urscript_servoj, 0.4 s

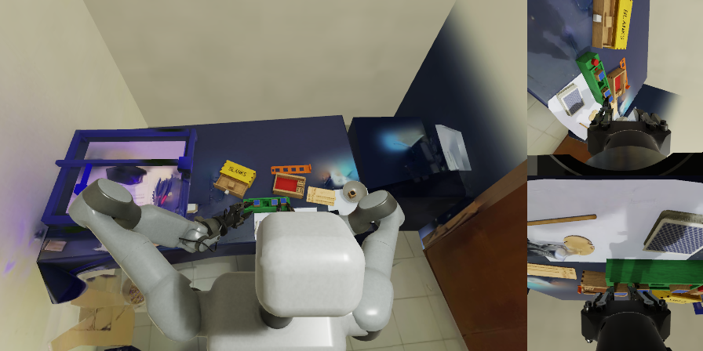R joints 10 63 -99 105 -85 -32 -74, 512 -64 61, 84 2 -54, -5 100 -4, 28. L joints -53 -48 138 -122 160 -6 37, 430 77 199, 60 -64 -49, 55 -12 83, 44. Camera -87 24 1347, 50 0 -86, -1 -100 -1
servoj([0.1780, 1.0977, -1.7355, 1.8304, -1.4863, -0.5588, -1.2854]) # right
rq_move(176) # right
servoj([-0.9232, -0.8359, 2.4062, -2.1286, 2.7949, -0.1116, 0.6535]) # left
rq_move(128) # left

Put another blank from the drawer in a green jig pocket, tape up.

servoj([0.1743, 1.0927, -1.7299, 1.8303, -1.4819, -0.5539, -1.2875]) # right
rq_move(255) # right
rq_move(127) # left
